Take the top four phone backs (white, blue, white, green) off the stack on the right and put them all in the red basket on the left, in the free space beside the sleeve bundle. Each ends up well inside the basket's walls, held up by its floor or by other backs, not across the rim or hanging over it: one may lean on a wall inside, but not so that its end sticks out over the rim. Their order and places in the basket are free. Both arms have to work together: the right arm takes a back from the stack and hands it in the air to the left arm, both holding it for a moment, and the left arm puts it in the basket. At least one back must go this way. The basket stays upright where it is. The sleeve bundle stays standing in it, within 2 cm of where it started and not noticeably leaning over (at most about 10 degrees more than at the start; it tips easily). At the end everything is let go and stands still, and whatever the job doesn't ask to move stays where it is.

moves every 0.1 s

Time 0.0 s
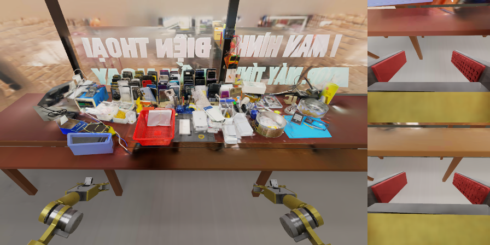C540 R598705372500569572600500500085e605644232 L387705373497569572600502502085e385644233 E500539

R501496500499503503500 L505496499499503501500
R499492499498507508500 L510490500499505501500
R500485499496514514500e504499510 L520482499498511502500
R502479498494520520500e501499516 L528476497497516503500
R503472499493524523500 L535470496497519504500
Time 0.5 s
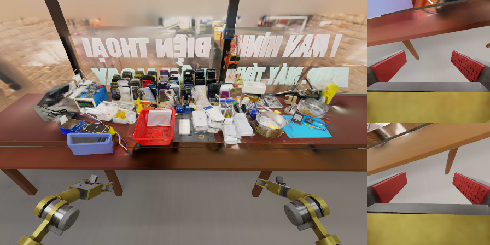C540 R601699371501575566594522473084e603644238 L398698370509573568598506481084e376642237 E500539

R503469498491528527500 L541466495496522504500
R502468500492530527500 L542466496495523504500
R503469501492531525500 L541466497495523505500
R503472499491531524500e487489540 L542467497496523505500
R503472500491532523500e494487541 L542468497496524505500
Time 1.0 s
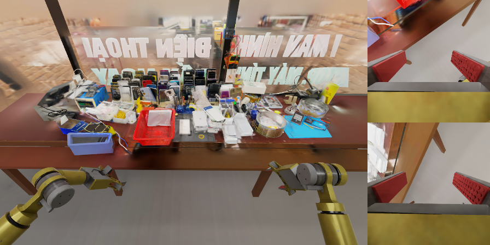C540 R605684368498586551541547422084e591640257 L422683366529581550578511439084e363634257 E500539

R505473500491533520500 L542469496496524505500
R503474500490534519500 L542469497496523504500
R503475500490534518500e495479539 L542472497496523504500
R503476501491535516500e502479535 L543472497496523505500
R505479499490535514500 L544472496496523505500
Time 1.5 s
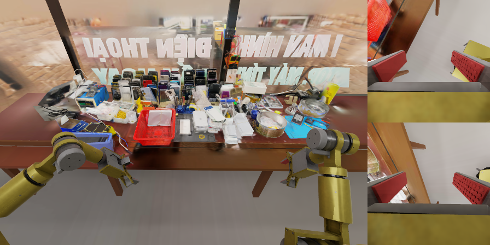C540 R610672366497594534466531411084e586630278 L444670362538589526542509410084e367620284 E500539

R504479499490535513500 L544473496496523504500
R504480500490536512500 L544475496495523504500
R503481499490537510500e505476527 L544476495495523504500
R502483499491533508500e510481521 L540479496496520504500
R505487499492528506500 L535482496497518504500
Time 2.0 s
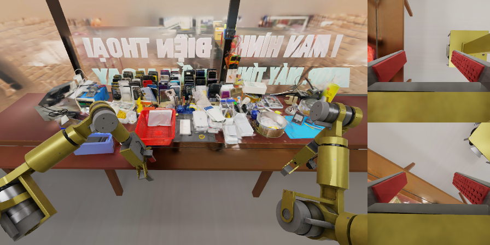C540 R614664364497598517412505453084e586617292 L465661359535594502500502400084e384603304 E500539

R502491500495519505500 L525486497498512502500
R499493501497510503500 L516489499498507501500
R498497501499505501500e507499502 L508493500499504500500
R497499501e507503499 L504495500
L502497499
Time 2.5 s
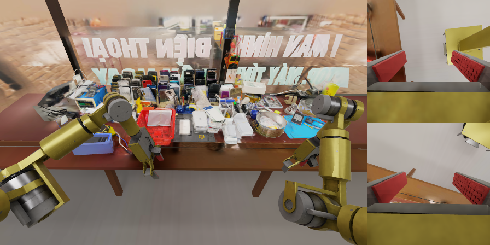C540 R615662364496599514406501467084e587613296 L471658358533594496490499401084e392597309 E500539

R497499500 L502497500
R497499501 L501497500
R497500501 L501497500
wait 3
B505501500
B510503501
B515504502
B517505503
B518506503
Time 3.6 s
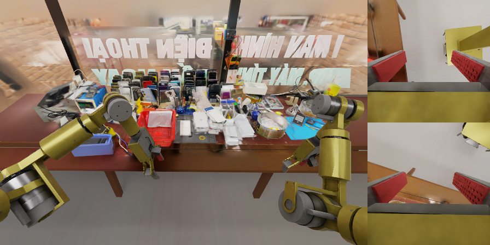C539 R622668366496599514406501467084e595620298 L479664361534594496490499401084e400603312 E500539

B518506503
B518506503
B518506503
B518506503
B518506503
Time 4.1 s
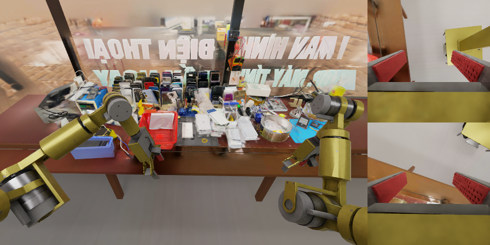C539 R620657366496599514406501466084e593609298 L477653359534594496491499400084e398592309 E500539

B519505503
B519505503
B519505503
B518506503
B518506503
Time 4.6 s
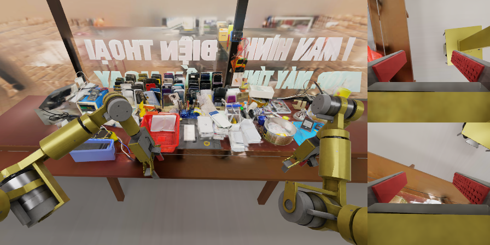C539 R618661370496599514406501466084e591613302 L475658364534594496490499400084e396596314 E500539

B518506503
B518506503
B518506503
B518506503
B518506503
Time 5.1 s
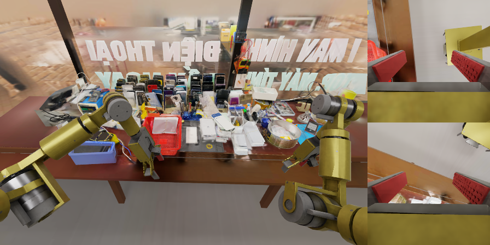C539 R617663369496599514406501467084e590615300 L474659363534594496490499401084e395598314 E500539

B519505503
B519505503
B519505503
B518506503
B518506503
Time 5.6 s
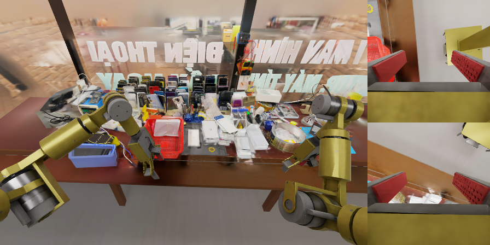C539 R619663371496599514406501466084e592615303 L476660365534594496490499400084e397599315 E500539

B518506503
B518506503
B518506503
B518506503
B518506503
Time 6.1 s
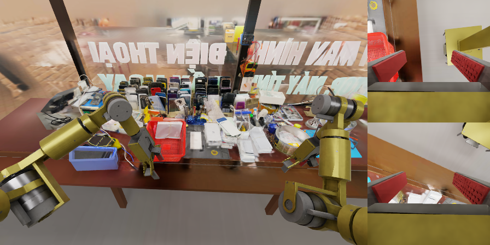C540 R619664368496599514406501466084e592616300 L476660362534594496490499400084e397599312 E500539

B518505503
B518505503
B519505503
B519506503
B519506503
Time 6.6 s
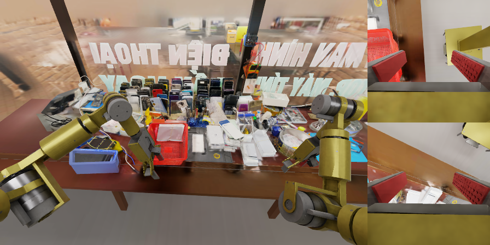C540 R618662363496599514405501469084e590614296 L475658361533594495488499401084e395597313 E500539

B518506503
B518506503
B518506503
B518506503
B518505503
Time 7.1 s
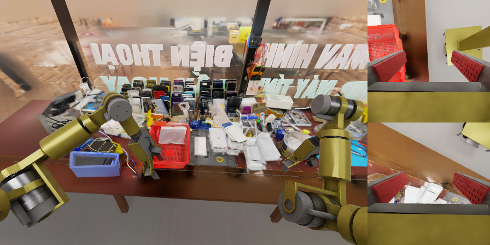C540 R615666370496599514406501466084e588618301 L472663364534594496490499401084e393601315 E500539

B518505503
B518505503
B519506503
B519506503
B519506503
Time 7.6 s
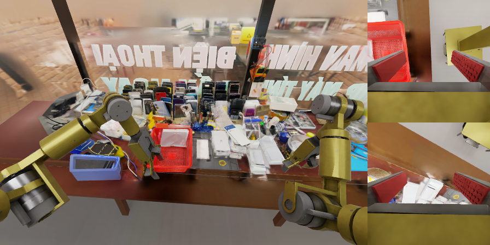C539 R621662367496599514406501467084e594614299 L479658362534594496490499401084e399597313 E500539

B518506503
B518506503
B518506503
B518505503
B518505503
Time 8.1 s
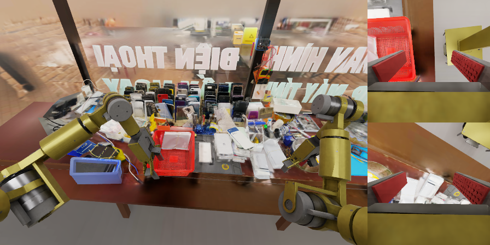C540 R622662366496599514406501467084e594614298 L479659362534594496489499401084e399597313 E500539

B518505503
B518506503
B518506503
B519506504
B519506503
